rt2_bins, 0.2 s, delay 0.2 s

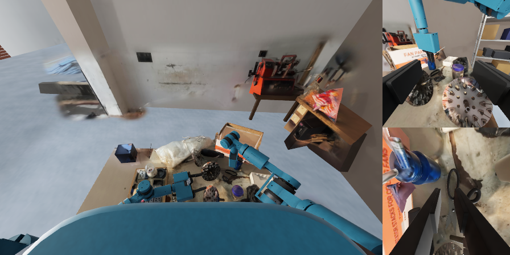R 516 -301 110, -4 -19 -98, -94 34 -3, 18. L 354 -58 206, 24 -97 -4, -97 -24 1, 71. Base. Camera 60 1 919, 72 0 -70, -1 -100 0

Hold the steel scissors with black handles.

0 128 127 123 128 128 128 188 128 128 129 128 129 128 1 128 128 128
